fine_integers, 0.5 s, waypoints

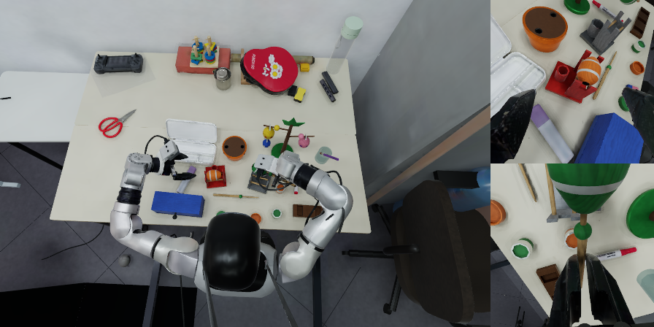R 283 -116 126, 5 6 -100, 96 -29 3, 7. L 298 194 150, 22 -79 -57, -85 -44 29, 83. Camera -5 -18 1004, 35 2 -94, 6 -100 0
28324,-11608,12612,-25045,-18555,-1165,697,29761,19443,15046,20568,-10430,8103,8260

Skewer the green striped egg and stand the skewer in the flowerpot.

34620,-6029,14068,-24003,-13826,-8696,0,29758,19438,15045,20567,-10417,8082,8260
